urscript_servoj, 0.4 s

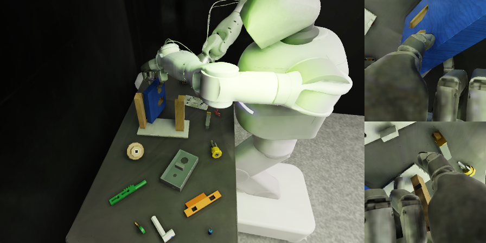R joints 137 -77 -65 132 -89 12 -17, 321 -201 149, -6 11 -99, -99 -12 4, 38, tips -52 -67 200, -50 -112 199, -29 -73 101, -9 -76 96, 11 -84 87. L joints 102 -2 -16 63 -85 30 -23, 548 -112 203, 14 13 -98, 92 -37 8, 26, tips -44 79 195, -45 115 195, -23 80 98, -2 81 92, 15 86 84. Camera 364 727 826, 4 -70 -72, -100 -5 0
servoj([2.3915, -1.3440, -1.1367, 2.3039, -1.5476, 0.2073, -0.2970]) # right
rq_move(152) # right
set_thumb([-0.052, -0.067, 0.200]) # right
set_index([-0.050, -0.112, 0.199]) # right
set_middle([-0.029, -0.073, 0.101]) # right
set_ring([-0.009, -0.076, 0.096]) # right
set_little([0.011, -0.084, 0.087]) # right
servoj([1.7747, -0.0435, -0.2807, 1.1062, -1.4788, 0.5244, -0.4024]) # left
rq_move(185) # left
set_thumb([-0.044, 0.079, 0.195]) # left
set_index([-0.045, 0.115, 0.195]) # left
set_middle([-0.023, 0.080, 0.098]) # left
set_ring([-0.002, 0.081, 0.092]) # left
set_little([0.015, 0.086, 0.084]) # left

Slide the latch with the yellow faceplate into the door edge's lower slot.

servoj([2.3094, -1.3959, -1.1731, 2.3057, -1.5795, 0.0387, -0.2755]) # right
rq_move(144) # right
set_thumb([-0.052, -0.068, 0.200]) # right
set_index([-0.050, -0.111, 0.199]) # right
rq_move(255) # left
